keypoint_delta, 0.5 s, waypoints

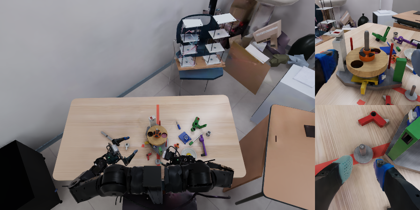R 4 1161 308, -72 65 23, 31 0 95, 29. L -165 1021 362, 83 -6 55, 56 0 -83, 83. Camera 1224, -2 86 52, 100 2 0

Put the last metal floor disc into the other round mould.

R498515499497495504494495496 L500500500503500496498500504
